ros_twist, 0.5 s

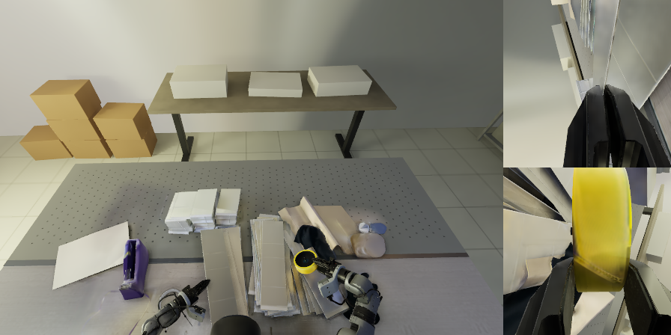R 302 -265 141, 61 61 -51, 37 35 86, 28. L 270 136 79, 66 -71 -24, -6 26 -96, 1. Camera -47 -27 1015, 70 -1 -72, -3 -100 -1

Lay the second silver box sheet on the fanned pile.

right_twist: {linear: {x: 0.000, y: 0.000, z: 0.000}, angular: {x: 0.00, y: 0.00, z: 0.00}}
right_gripper: {position: 0.012}
left_twist: {linear: {x: 0.030, y: -0.076, z: 0.000}, angular: {x: 0.00, y: 0.00, z: -0.13}}
left_gripper: {position: 0.000}
